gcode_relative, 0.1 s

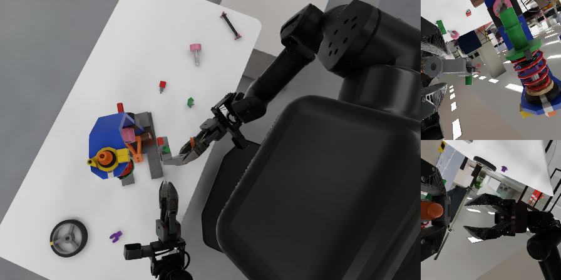R 274 -27 156, 37 92 13, -49 8 87, 42. L 282 54 167, 35 -91 21, -51 0 86, 42. Camera 161 16 958, 7 -16 -98, -93 -38 0

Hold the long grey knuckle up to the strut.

T1 G91 G1 X0.4 Y3.0 Z0.7 A0.7 B0.0 C0.4 S0.0
T2 G91 G1 X0.0 Y0.0 Z0.0 A0.0 B0.0 C0.0 S43.5
